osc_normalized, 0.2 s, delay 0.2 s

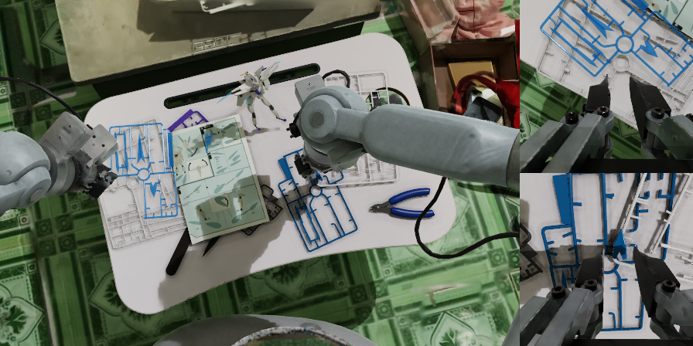R 428 -58 37, 0 0 -100, 42 -91 0, 23. L 387 298 99, 23 -20 -95, -65 -76 0, 17. Camera 124 25 1207, 25 2 -97, 7 -100 0

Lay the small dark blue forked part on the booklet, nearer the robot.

[0.000, 0.000, 0.000, 0.000, 0.000, 0.000, 0.51, 0.001, 0.002, 0.001, 0.000, 0.000, 0.000, 0.63]
